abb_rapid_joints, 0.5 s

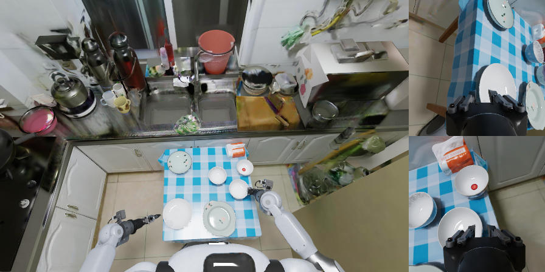R joints -66 49 7 107 88 -39 45, 423 -245 87, 45 9 -89, -17 -97 -18, 27. L joints 98 -40 -34 -97 -78 41 13, 286 295 70, 38 -56 -74, 11 -76 64, 28. Camera 76 44 1363, 49 -2 -87, -3 -100 1
T_ROB_R: MoveAbsJ [-65.5,49.0,7.2,106.7,87.6,-38.7,44.5], vmax, fine, tool0;
T_ROB_R: g_MoveTo 27.0;
T_ROB_L: MoveAbsJ [98.0,-40.4,-34.1,-96.6,-78.2,41.4,12.9], vmax, fine, tool0;
T_ROB_L: g_MoveTo 27.7;

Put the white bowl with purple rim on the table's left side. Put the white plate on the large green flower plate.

T_ROB_R: MoveAbsJ [-64.3,47.3,5.3,106.6,88.9,-37.4,44.7], vmax, fine, tool0;
T_ROB_R: g_MoveTo 27.1;
T_ROB_L: MoveAbsJ [95.2,-38.7,-29.7,-94.0,-80.6,40.6,13.3], vmax, fine, tool0;
T_ROB_L: g_MoveTo 27.5;
